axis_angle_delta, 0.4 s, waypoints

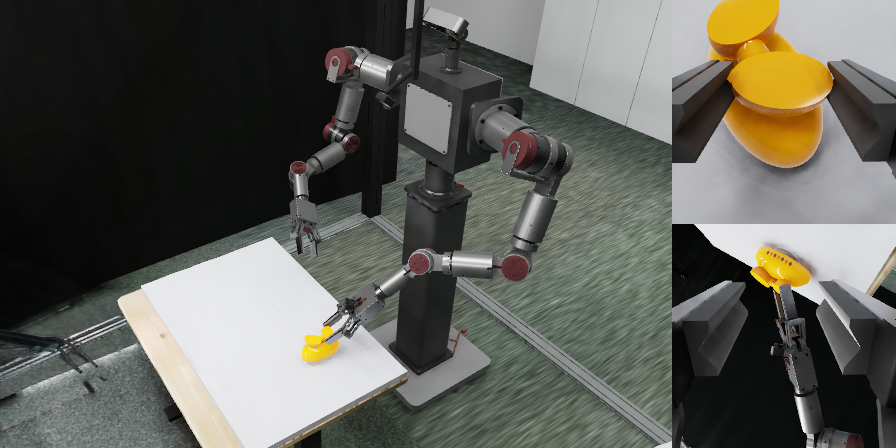R 432 -75 137, 41 82 -39, -82 16 -54, 41. L 537 206 67, 65 -34 -68, -45 -89 2, 51. Camera 1247 1303 1346, -46 -68 -56, -83 56 0

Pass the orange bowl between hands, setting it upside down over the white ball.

right position: 0.0 0.0 0.0; gripper: 4.2
left position: 0.0 -0.1 -0.5; rotation: -0.85 0.02 -0.52 0.4; gripper: 1.0
